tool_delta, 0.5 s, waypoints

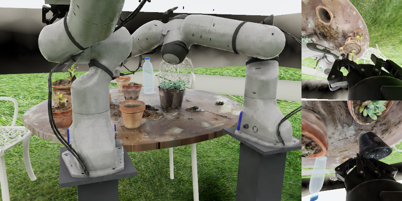R -259 249 1574, -14 78 61, -99 -14 -5, 8. L -341 -24 1068, -12 90 42, -94 2 -33, 88. Camera 358, 0 23 97, 100 0 0

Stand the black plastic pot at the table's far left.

R512498514500500500492
